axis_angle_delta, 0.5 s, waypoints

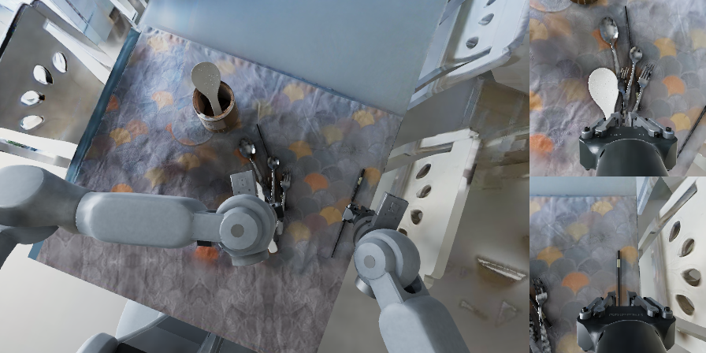R 530 -311 69, 34 0 -94, -1 -100 0, 20. L 441 -115 65, 15 -8 -99, 52 -84 15, 19. Camera 419 -117 893, 12 5 -99, 36 -93 0

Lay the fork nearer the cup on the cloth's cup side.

right position: 0.0 0.2 0.1; rotation: 0.46 -0.64 0.62 0.3; gripper: 2.0
left position: 0.9 -0.8 -4.9; rotation: 0.34 0.10 -0.93 3.1; gripper: 1.8
